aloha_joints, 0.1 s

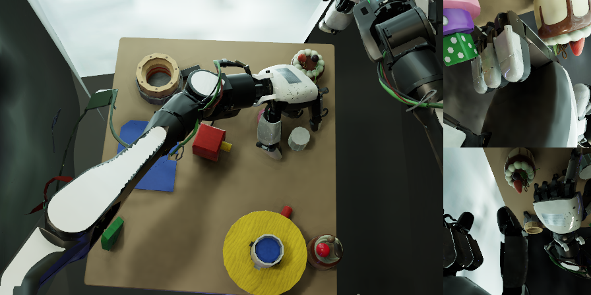R joints -5 -87 114 -22 -15 -36, 673 -170 146, 7 67 -74, -100 1 -8, 38, tips 43 104 66, 46 42 73, 22 75 5, 35 74 -9, 46 75 -28. L joints 23 -117 129 90 -34 -46, 484 -137 10, -71 -54 -45, 63 -77 -6, 75, tips 34 -124 75, 38 -24 79, 22 -73 14, 36 -74 -2, 50 -73 -16. Camera 174 10 870, 31 -1 -95, 5 -100 3
[0.395, -2.036, 2.252, 1.577, -0.590, -0.801, 0.79, 0.034, -0.124, 0.075, 0.038, -0.024, 0.079, 0.022, -0.073, 0.014, 0.036, -0.074, -0.002, 0.050, -0.073, -0.016, -0.095, -1.512, 1.987, -0.380, -0.260, -0.624, 0.40, 0.043, 0.104, 0.066, 0.046, 0.042, 0.073, 0.022, 0.075, 0.005, 0.035, 0.074, -0.009, 0.046, 0.075, -0.028]

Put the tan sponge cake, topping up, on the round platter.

[0.389, -2.034, 2.252, 1.575, -0.590, -0.800, 1.00, 0.033, -0.130, 0.075, 0.037, -0.019, 0.079, 0.022, -0.073, 0.014, 0.036, -0.074, -0.002, 0.050, -0.073, -0.016, -0.096, -1.507, 1.983, -0.382, -0.260, -0.620, 0.36, 0.043, 0.105, 0.066, 0.046, 0.041, 0.073, 0.022, 0.075, 0.005, 0.035, 0.074, -0.009, 0.046, 0.075, -0.028]
